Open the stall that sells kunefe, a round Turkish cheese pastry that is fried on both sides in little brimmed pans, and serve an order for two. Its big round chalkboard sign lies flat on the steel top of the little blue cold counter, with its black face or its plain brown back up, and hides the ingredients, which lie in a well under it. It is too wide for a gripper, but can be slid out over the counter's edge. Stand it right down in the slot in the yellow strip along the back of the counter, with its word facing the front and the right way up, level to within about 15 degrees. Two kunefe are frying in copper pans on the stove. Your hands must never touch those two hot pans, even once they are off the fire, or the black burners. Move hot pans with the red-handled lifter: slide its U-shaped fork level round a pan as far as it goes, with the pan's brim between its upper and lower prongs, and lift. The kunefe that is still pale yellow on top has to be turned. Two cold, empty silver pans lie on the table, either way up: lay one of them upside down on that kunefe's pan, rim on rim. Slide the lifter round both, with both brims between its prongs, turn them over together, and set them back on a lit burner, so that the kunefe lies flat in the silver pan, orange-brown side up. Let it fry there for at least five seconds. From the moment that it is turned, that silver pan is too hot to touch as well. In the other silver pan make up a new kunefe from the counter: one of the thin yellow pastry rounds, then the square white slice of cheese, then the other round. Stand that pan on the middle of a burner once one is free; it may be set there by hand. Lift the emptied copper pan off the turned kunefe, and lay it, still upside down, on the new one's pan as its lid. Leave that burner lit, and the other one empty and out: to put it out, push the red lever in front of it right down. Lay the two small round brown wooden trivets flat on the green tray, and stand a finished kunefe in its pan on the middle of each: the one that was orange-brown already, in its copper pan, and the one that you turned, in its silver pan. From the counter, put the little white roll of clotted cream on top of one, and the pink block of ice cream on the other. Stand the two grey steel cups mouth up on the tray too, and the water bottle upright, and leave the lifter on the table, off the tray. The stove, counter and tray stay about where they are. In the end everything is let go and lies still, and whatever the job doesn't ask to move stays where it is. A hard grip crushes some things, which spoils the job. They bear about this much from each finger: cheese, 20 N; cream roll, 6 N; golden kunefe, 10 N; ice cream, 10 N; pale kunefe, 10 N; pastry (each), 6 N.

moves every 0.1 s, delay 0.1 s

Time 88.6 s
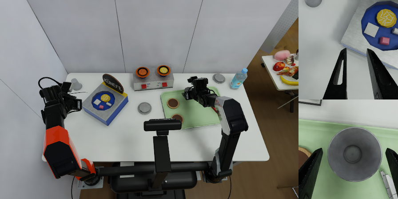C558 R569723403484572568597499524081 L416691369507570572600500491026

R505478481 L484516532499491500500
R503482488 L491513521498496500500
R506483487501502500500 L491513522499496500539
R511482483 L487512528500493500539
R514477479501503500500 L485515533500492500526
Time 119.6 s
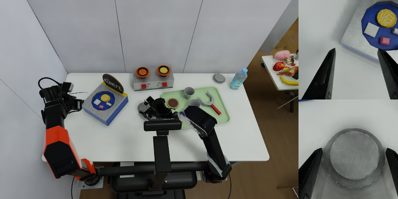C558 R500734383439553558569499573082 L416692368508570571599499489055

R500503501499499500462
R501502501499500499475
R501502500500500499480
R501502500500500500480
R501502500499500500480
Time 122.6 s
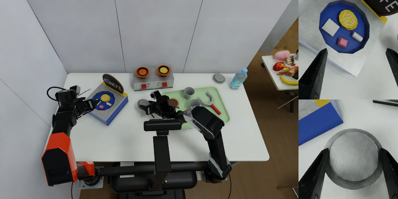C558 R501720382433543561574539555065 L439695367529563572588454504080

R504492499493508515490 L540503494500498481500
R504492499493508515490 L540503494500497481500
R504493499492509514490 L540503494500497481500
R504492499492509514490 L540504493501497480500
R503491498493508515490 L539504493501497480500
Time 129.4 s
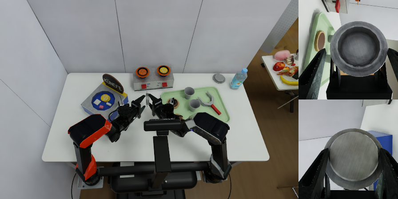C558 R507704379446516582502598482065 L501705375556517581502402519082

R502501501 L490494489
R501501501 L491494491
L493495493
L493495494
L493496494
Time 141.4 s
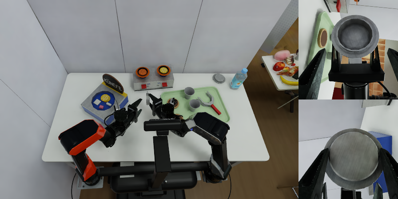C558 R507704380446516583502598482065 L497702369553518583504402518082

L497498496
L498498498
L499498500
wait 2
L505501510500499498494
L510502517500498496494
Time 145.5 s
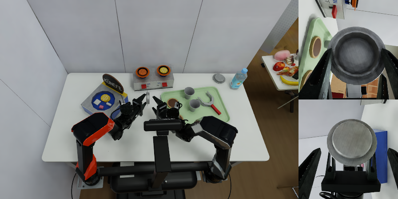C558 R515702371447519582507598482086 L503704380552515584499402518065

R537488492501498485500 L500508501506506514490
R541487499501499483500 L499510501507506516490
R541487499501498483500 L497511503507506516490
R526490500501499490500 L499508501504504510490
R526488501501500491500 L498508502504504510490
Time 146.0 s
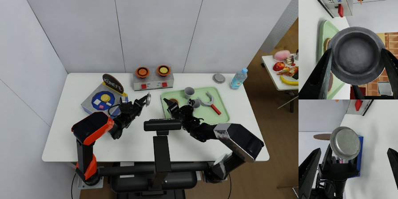C558 R532698369450532580533593484086 L503708380556519580523403507065

R531492500500498485500 L499509501506506514490
R526491501500500490500 L498506502504503509490
R526487501501500490500 L498506502505504509490
R531491500500498485500 L499508502507506514490
R526491501501500490500 L498507502504503510490
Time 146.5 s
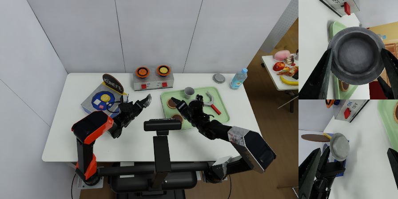C558 R544697369456545577556581485086 L503711381559523577543410494065

R525487501502499490500 L499506502504504509490
R531491499500497484500 L499508502506506513490
R526492501500500490500 L499506503504504510490
R526489501501500491500 L499507502504504510490
R531492500500498485500 L499508501506506514490
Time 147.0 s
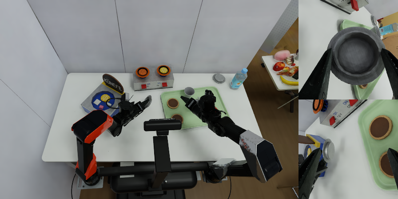C558 R556693369462552576572569489086 L503714381560529574558420484065

R526493501501500489500 L498506502504503509490
R525489501502500490500 L499506502504504509490
R531491499500498485500 L499508502507506514490
R525492501500500489500 L499506502505504510490
R526490501501500489500 L499507502504504509490
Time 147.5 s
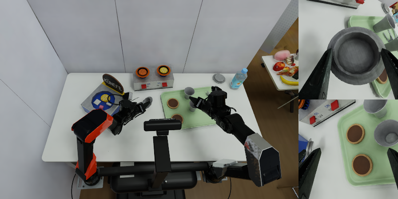C558 R569689369473559576586551491086 L503718381560535572571435472065

R532492500500498485500 L498509502506506513490
R526492500500500490500 L498506502504504510490
R525492500501500490500 L499506502504503510490
R531492499500498485500 L499508502506505514490
R526492500500500489500 L500505501504504509490
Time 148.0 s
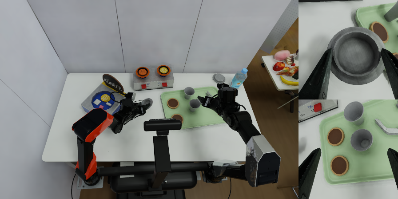C558 R582687369484564575596529496086 L502721382559541570580455460065

R525492501501500489500 L499506502504504509490
R531492500500498485500 L499509502506506514490
R525494500500500489500 L499507502504504510490
R524494501500500490500 L499506502504503509490
R526495500499498487500 L499507501506504511490
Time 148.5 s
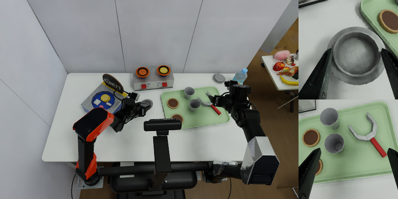C558 R594683369494565576600509500086 L502724382556546568583472451065

R527494501500500489500 L499506501505504510490
R514497501500501495500 L499508501505505512490
R505500500 L500510502506506515490
L501513501505505512490
L501514500503504507490
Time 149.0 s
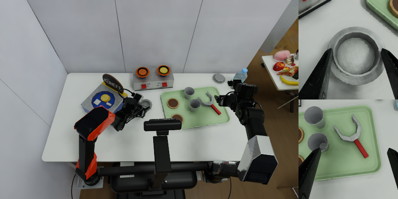C558 R600682370500565576600499500086 L501728383552551569581495442065

L500513499501502505490
L500511499501501503490
L500509500
L501510499
L501509499
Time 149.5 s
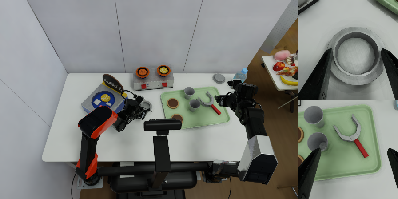C558 R600682369500565576600499500086 L501732384551552569581499441065

L500508499
L500507499
L501504499500500501517
L500503499500500501517
L500503499499501501514
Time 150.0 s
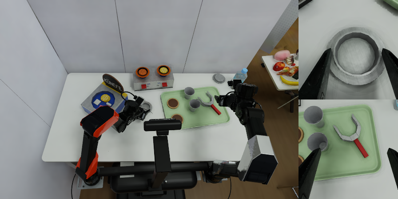C558 R600682369500565576600499500086 L501734384551552569581500441078

L500503499
L500502499
L500502499
L500502499
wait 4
L490490489
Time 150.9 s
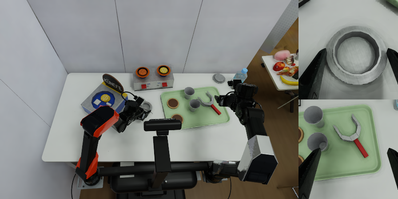C558 R600682369500565576600499500086 L501734384551552569580500441080

L480480479500499500500
L472465481499495500500
L469453490498491499500
L463445502496486500476
L458441510496483500476
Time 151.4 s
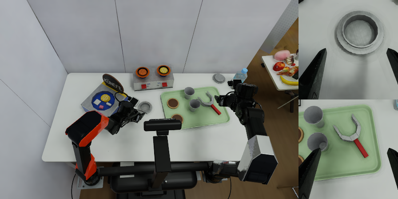C558 R600682369500565576600499500086 L489724376542561567585498448071

L455445513495481500486
L453452512494481501500
L457465511494482501500
L460475511495483501500
L469484508496487502500
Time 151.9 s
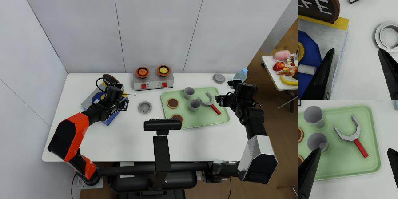C558 R600682369500565576600499500086 L468706380520570569597496476058

L468492508495487502500
L464498509494485502500
L468501508494487502500
L470507508494488502500
L469512509494487502500
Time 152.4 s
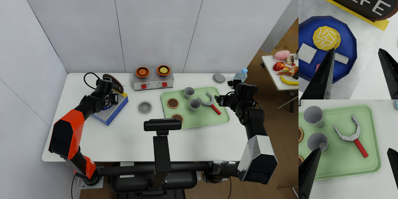C558 R600682369500565576600499500086 L453705383505577564600497496058

L470515508494487502500
L479516509496491501500
L485516509497494501500
L489515508498495501500
L491513507499496501500
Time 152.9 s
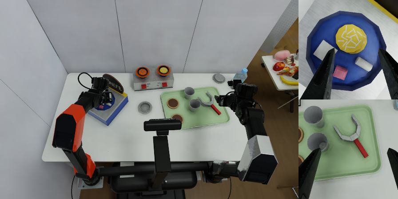C558 R600682369500565576600499500086 L444712386495581558600499510058

L494508505
L495506505
L497505505
L498506506
L498507505
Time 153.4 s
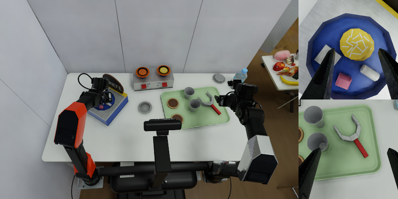C558 R600682369500565576600499500086 L442716388493582557599500512058

L498505504
L498505504
L498504504
L498503503
L498501502
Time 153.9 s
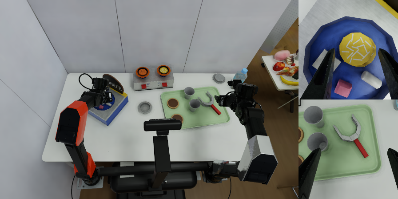C558 R600682369500565576600499500086 L442718390493582557599500512058

L498500501
L498499501
L498499501
L499499501
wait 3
L500501501
L500502501500499500500
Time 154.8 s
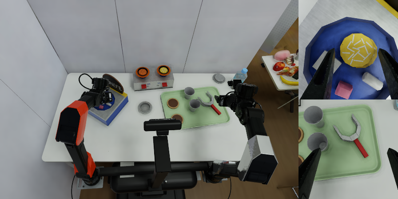C558 R600682369500565576600499500086 L442718390493581558599500512058

L500504502
L500505502
L500505501
L500504501
L500503501499499500495
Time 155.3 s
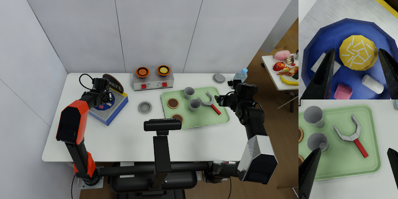C558 R600682369500565576600499500086 L442719391493581558599500513058

L500502500499499500495
L500501500499499500495
L500500500500500500495
L500500500500500500495
L500501500500500500495
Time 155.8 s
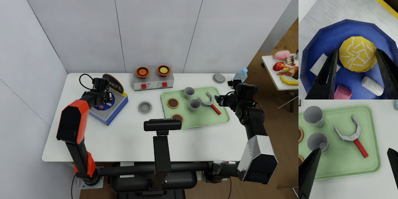C558 R600682369500565576600499500086 L442720391493582557599500513049

hold
hold
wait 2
L500485500
L500470499
L501474502
